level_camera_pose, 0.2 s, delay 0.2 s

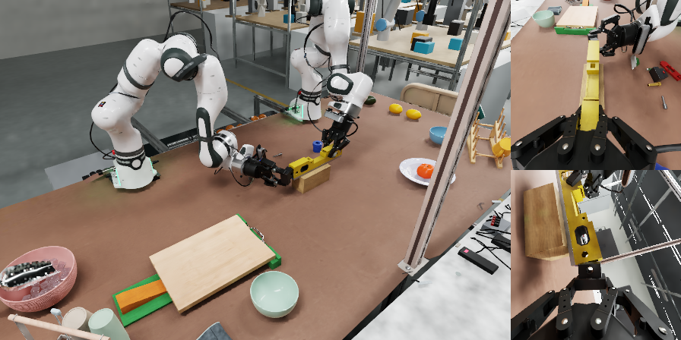R 104 756 1094, 85 -2 -52, -14 -97 -20, 61. L 297 739 1253, -44 82 -36, -62 1 79, 33. Camera 857, -1 55 84, 100 1 0
R526689523585498448486403480061 L574685563456582464438501579033

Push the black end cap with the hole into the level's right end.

R526688523585499447486403480022 L574685563456582464438501579000
